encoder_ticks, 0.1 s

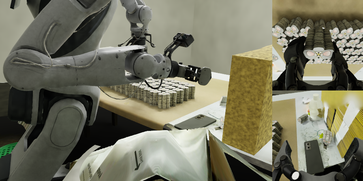R joints -126 -79 97 -136 -79 -4 15, 362 -248 218, 97 12 -23, 13 -99 2, 121. L joints -23 -59 34 -122 56 -53 -32, 274 109 162, 0 0 -100, -41 91 0, 46. Camera -144 -983 439, 33 89 -31, 94 -35 0
619,1148,3148,499,1150,2002,2218,121,1788,1376,2435,661,2685,1448,1679,46

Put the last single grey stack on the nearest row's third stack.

619,1148,3148,499,1150,2002,2218,121,1735,1402,2496,626,2751,1467,1748,20
